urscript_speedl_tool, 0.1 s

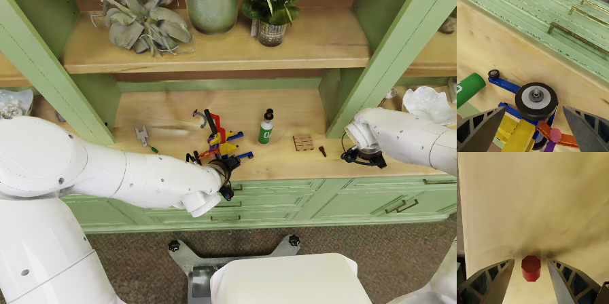R 515 789 441, 46 86 19, -39 0 92, 39. L -13 748 378, 22 77 60, -82 47 -31, 64. Camera 809, 0 87 50, 100 0 0

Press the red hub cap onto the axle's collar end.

speedl(in_tool([-0.004, -0.002, 0.027, 0.00, 0.00, 0.00]), a=5) # right
rq_move(139) # right
speedl(in_tool([0.000, 0.000, 0.000, 0.00, 0.00, 0.00]), a=5) # left
rq_move(71) # left
